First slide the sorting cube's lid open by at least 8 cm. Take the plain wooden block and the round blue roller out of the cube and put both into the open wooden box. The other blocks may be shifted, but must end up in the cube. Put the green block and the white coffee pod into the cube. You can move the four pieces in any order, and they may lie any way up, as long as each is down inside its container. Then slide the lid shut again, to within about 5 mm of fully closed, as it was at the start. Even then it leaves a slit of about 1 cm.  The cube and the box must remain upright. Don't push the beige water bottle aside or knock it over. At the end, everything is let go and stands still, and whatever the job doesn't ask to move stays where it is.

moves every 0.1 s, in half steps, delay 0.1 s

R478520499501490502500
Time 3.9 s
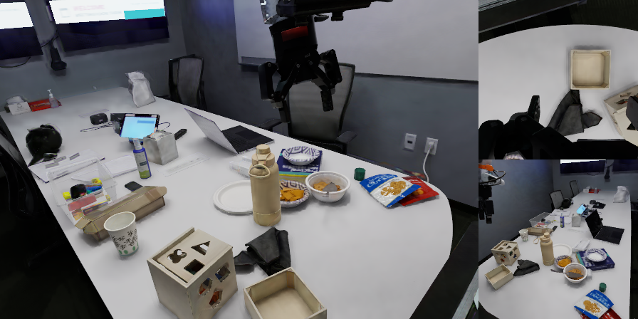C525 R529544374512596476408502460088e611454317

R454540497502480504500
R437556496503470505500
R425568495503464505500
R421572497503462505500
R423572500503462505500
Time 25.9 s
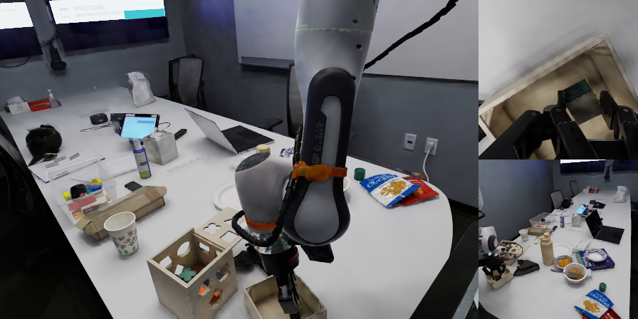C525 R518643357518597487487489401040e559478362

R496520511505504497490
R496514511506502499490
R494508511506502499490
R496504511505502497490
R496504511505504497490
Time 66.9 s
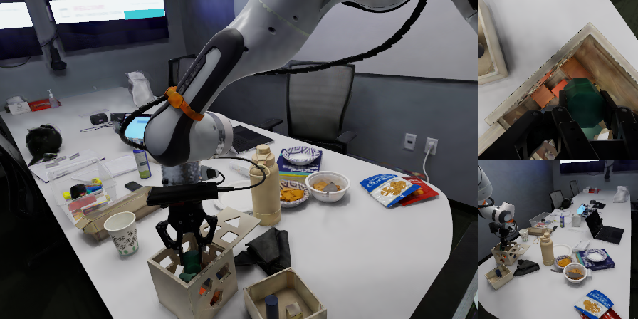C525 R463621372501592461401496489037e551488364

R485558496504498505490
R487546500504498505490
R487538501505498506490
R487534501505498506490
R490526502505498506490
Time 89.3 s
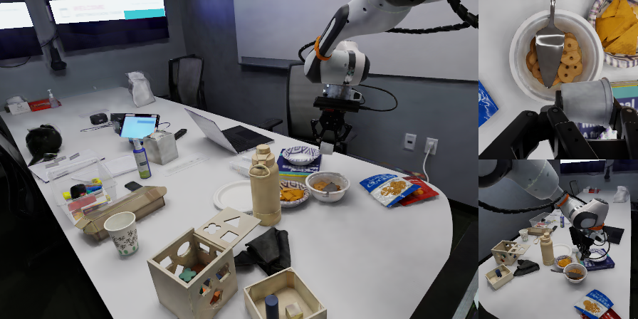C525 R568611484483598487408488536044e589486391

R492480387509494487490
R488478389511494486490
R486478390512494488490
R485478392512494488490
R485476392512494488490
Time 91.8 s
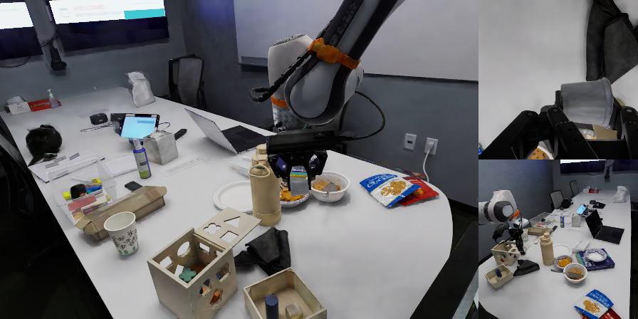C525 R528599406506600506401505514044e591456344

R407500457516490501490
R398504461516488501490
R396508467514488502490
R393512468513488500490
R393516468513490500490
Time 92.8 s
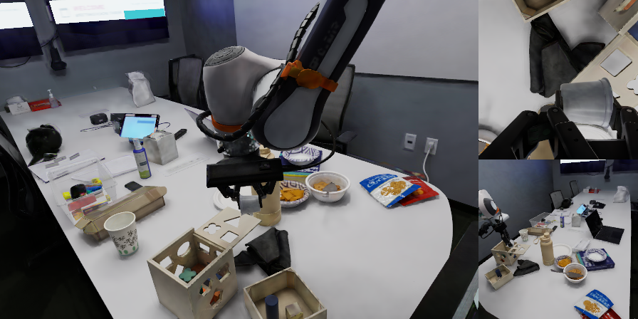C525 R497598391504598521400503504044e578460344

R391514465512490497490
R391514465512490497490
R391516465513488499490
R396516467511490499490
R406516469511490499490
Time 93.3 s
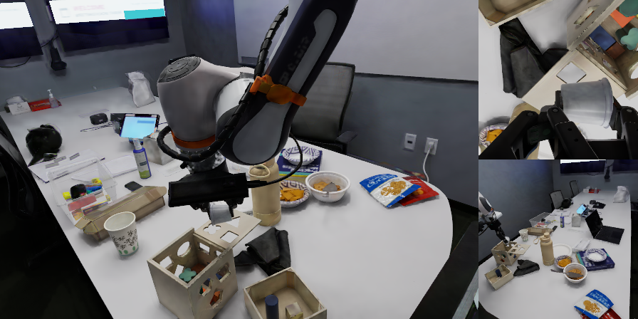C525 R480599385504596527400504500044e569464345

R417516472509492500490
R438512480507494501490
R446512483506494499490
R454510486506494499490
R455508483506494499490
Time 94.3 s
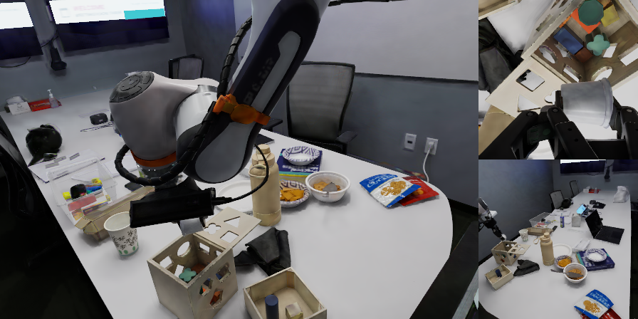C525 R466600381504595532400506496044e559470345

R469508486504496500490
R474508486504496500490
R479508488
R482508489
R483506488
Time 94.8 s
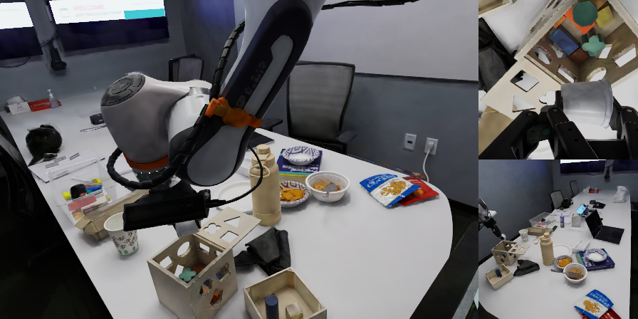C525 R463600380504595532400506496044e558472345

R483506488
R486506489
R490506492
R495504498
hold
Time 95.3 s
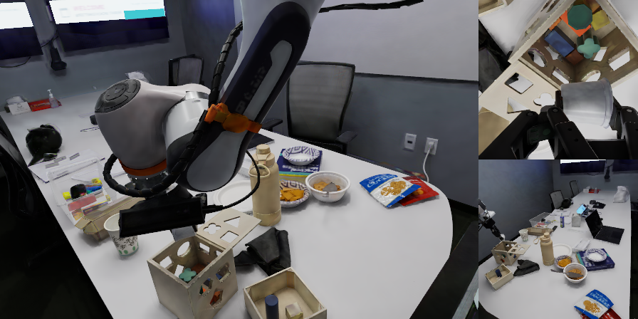C525 R461601379503594534400506494044e557472345

hold
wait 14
R500528504
R497556508
R497582512
R491604513
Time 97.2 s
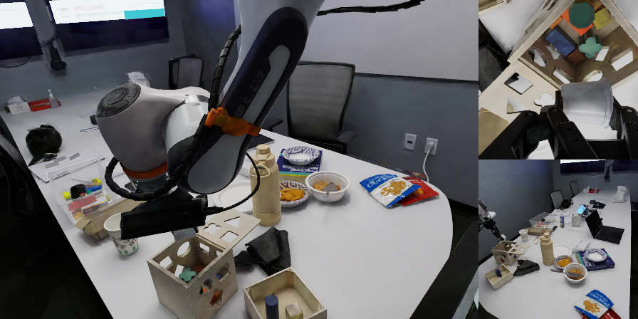C525 R462604380505594534400507494044e555474346

R484614514
R480612514
R475602514499500507490
R474588510499500507490
R475572507501498506490
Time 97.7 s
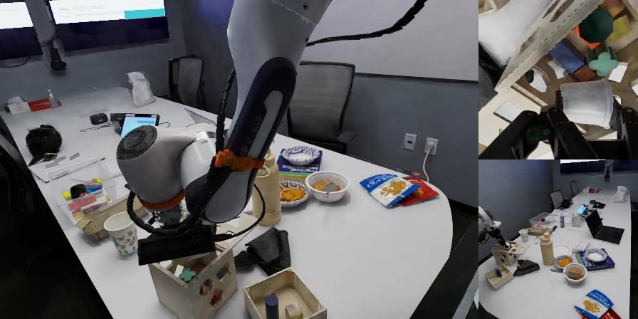C525 R464621383506594533400508495044e548482349

R476558505
R477548502
R479540498
R479530498
R481528498
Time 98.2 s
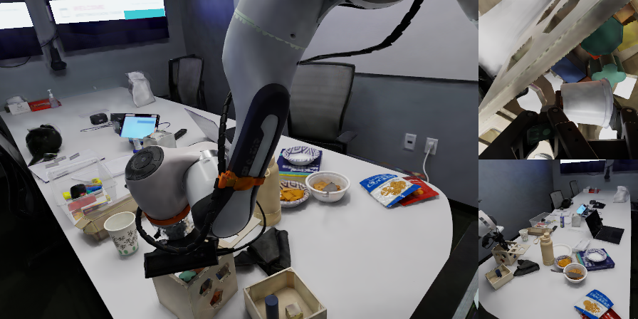C525 R464630384505594534400508494044e544487350

R482526499
R482530499
R484532499
R484530499
R481526498
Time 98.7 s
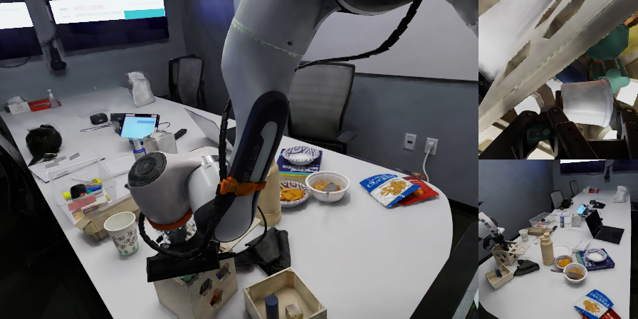C525 R464633385505594534400508494044e543489351

R480520496
R480514496
R480512496
R480512496
R483512497
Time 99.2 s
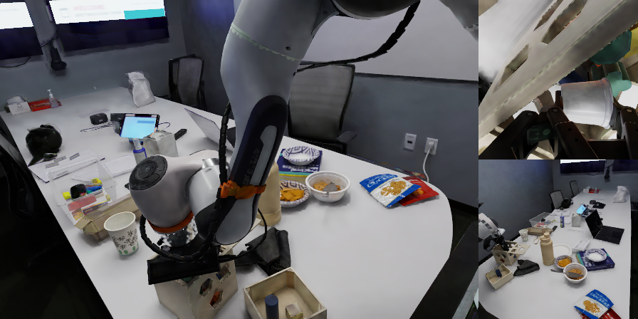C525 R464634385505594534400507494044e542490351

R485512496
R490510498
R493506499
R498500501
hold
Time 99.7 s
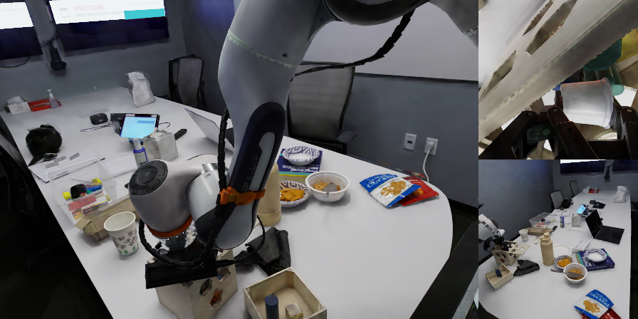C525 R462636384503594534400505494044e541491350

R501496502
R503496501
R502496499
R504498498
R504498498
R504498498
R504498498
R504498498
R504498498
R504498498
R504498498
R504498498
R504498498
R504498498
R504498498500500500514
R502498499500500500514
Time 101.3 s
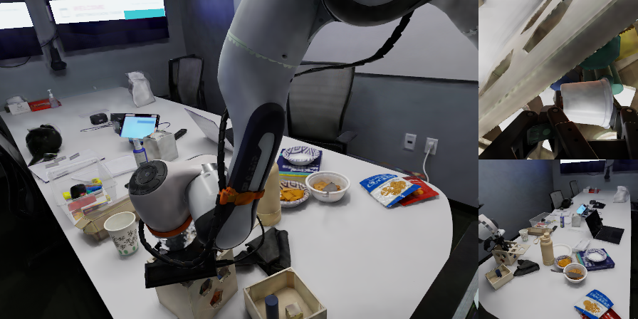C525 R461636384503594534400505494044e541491350

R502496499500500500514
R502496499498502501508
hold
hold
hold
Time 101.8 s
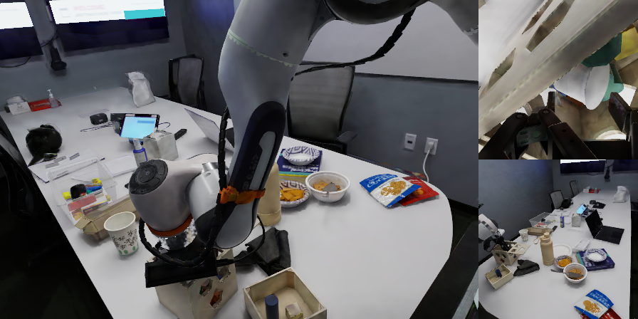C525 R462635384503594534400505494058e541491350

hold
hold
hold
hold
R497480495
R498458490
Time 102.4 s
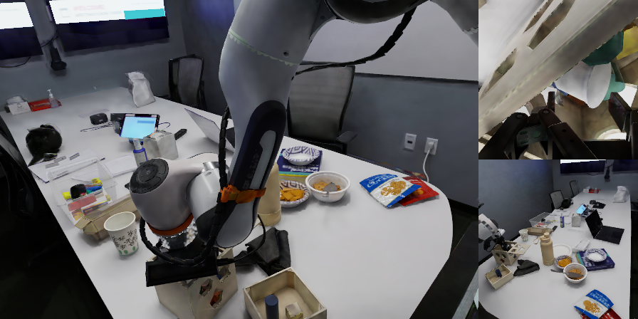C525 R462635385503594534400505494058e542490350

R497424484
R502398481
R510376480491498495469
R519362480480496494468
R542388505469496495471
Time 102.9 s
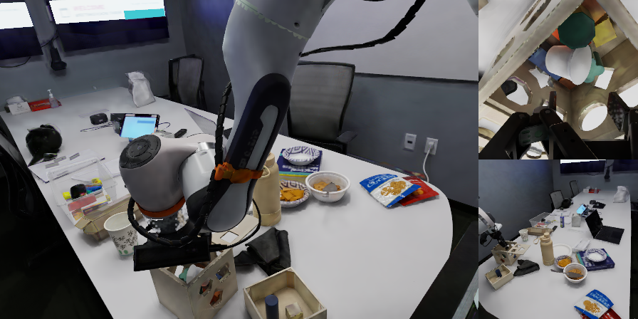C525 R459622382500595531400502495051e547483350

R562420533463494495480
R577466557461494496463
R582498563461494496473
R572516555463494497474
R545516530471494500482
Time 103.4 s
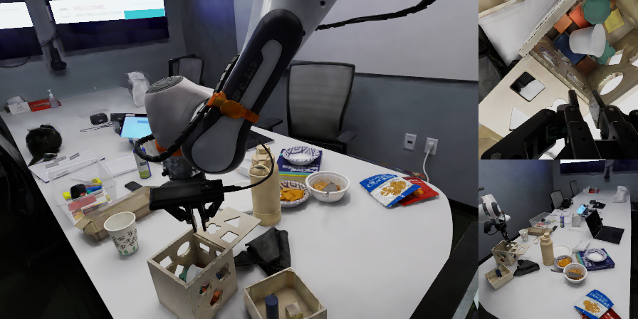C525 R469609390500600510400501494014e560474356

R522526510483494501492
R504534494489494501500
R493540485494496501500
R490544487494496501500
R490542492
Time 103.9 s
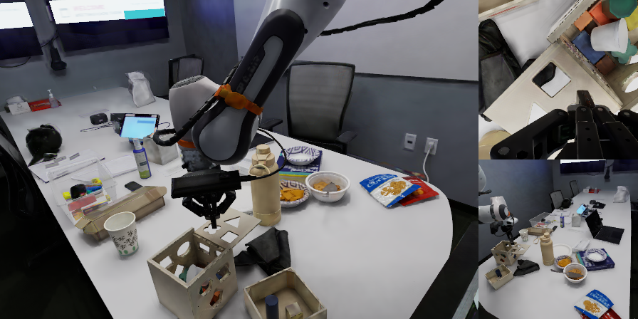C525 R475612394501600502400501492001e563475361

R489532496
R488530499
R487526501
R488526503
R489528505
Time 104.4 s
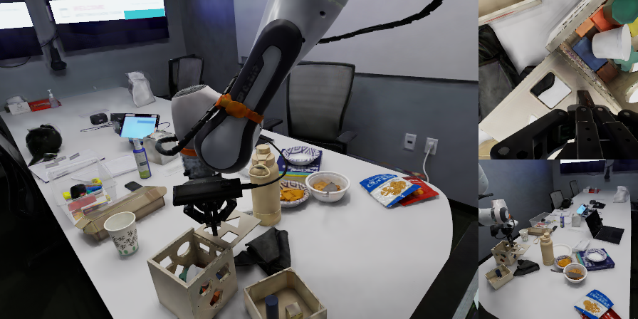C525 R475616392500600500400500492001e561477363

R489528505
R488528508
R488524508
R489520510
R489516510
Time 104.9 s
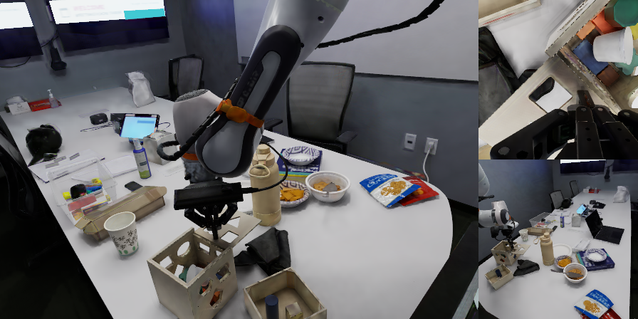C525 R475619392500600499400500492001e560478363

R487514510
R488512508
R487510506
R492510502
R496510500
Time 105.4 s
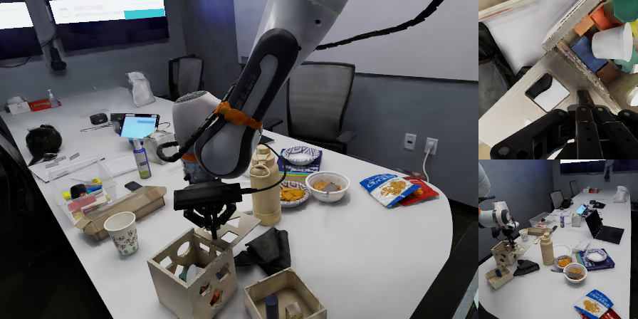C525 R474619393500600500400500491001e559479364

R497510499
R499510498
R501510497
R501510497
R501510497
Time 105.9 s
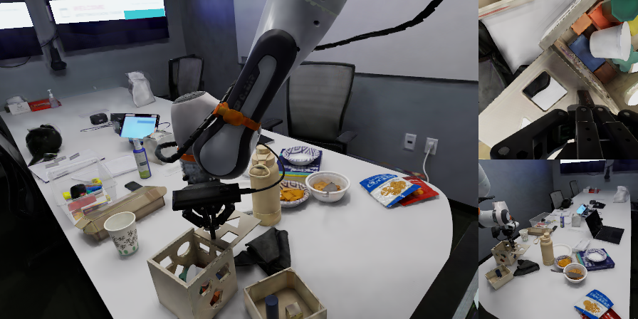C525 R473619393500600500400500491001e559479363

R501514497
R501520497
R501520493
R501520488
R500520480
R497520475
R492520464
R489520457
R483520448
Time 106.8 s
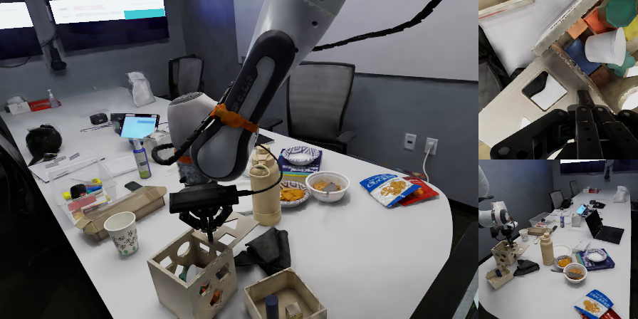C525 R472619391499600501401499489001e558479363

R479520441
R477520440
R476520438498504496500
R477520440498506496500
R477520440497506495500
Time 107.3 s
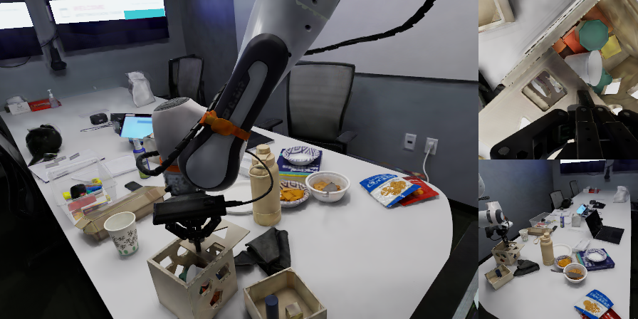C525 R465619383498600501401498489001e555480360

R478520442499506494500
R478520444499506494500
R484522450498504492500
R489522457498504492500
R498522468498504492500
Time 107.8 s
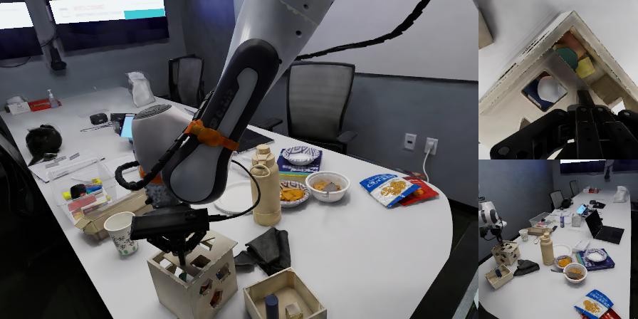C525 R457619373496600501401496489001e551482357

R503522474498506492500
R508522479498506492500
R509522481498506492500
R512522483498504492500
R512522483498504492500
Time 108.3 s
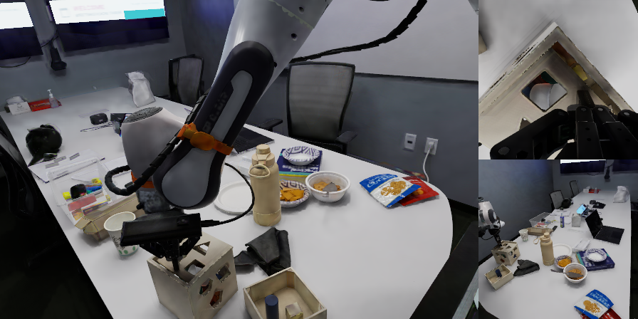C525 R455619371497600501401497489001e550483355

R508498485498504492500
R506476489498504492500
R502442490499504494514
R498406496497504495513
R499368498498506496540
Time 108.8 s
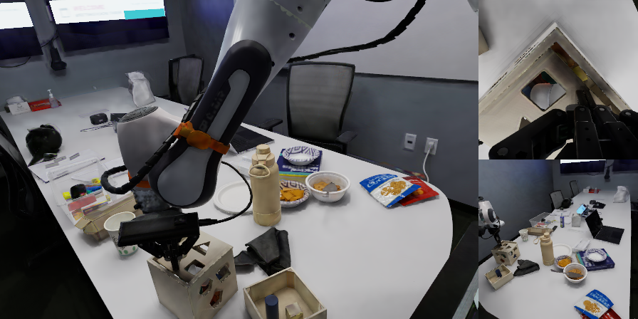C525 R454618370498600501401499489008e550482355

R507340497498504496540
R515348493498502496540
R523366492498502496540
R526410490497502497540
R527448492496502495540
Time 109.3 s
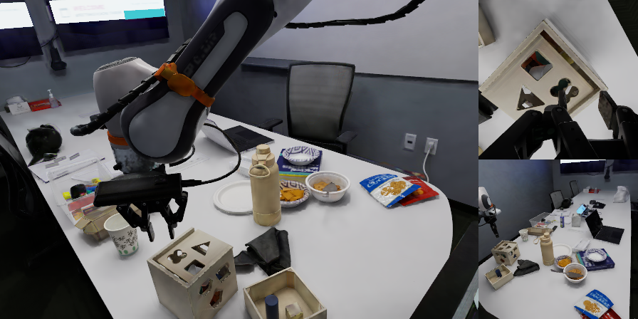C525 R451597371498600502400498491043e555476351

R527474492496500495540
R527484492496500495532
R524486491496500495524
R524484491496502495515
R521484493497502497506
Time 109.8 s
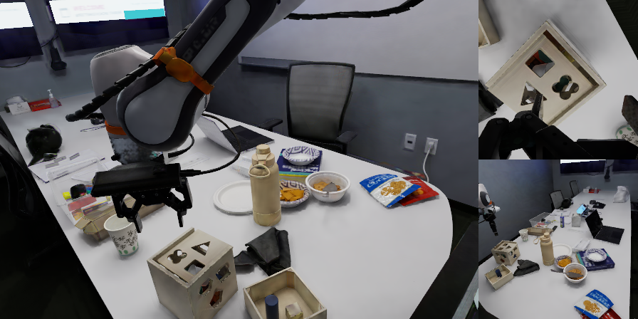C525 R452594371499600501400499491085e557474351

R518484496
R513486499
R508492498
R504496498
hold
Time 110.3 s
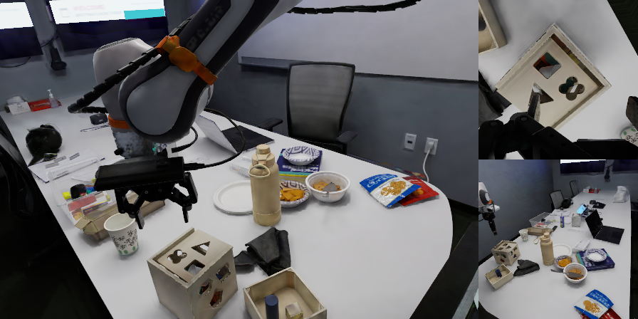C525 R455592370500600500400500491087e559472351

R498504501
R496504502
R496504502
R495502503
R495502503
R495502503
R495502503
R495502503
R495502503
R495502503
R495502503
R495502503
R494502501
R494502501
R496502500
R496502500
hold
